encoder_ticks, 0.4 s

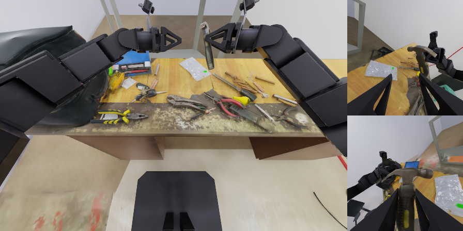R joints -47 38 42 -90 -98 8 41, 647 -102 202, 42 88 -21, 66 -46 -60, 34. L joints 61 -31 -65 77 100 -21 -28, 667 17 184, 31 -94 -17, -77 -35 53, 59. Torso joints 60. Base. Camera 220 25 418, 50 -1 -87, 0 -100 0
1508,2478,2524,1027,938,2135,2514,34,2741,1692,1306,2920,3180,1814,1727,59,60,0,0,2048

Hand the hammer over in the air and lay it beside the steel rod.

1502,2351,2469,1275,867,2524,2534,0,2698,1766,1363,2812,3170,1552,1797,68,60,0,0,2048
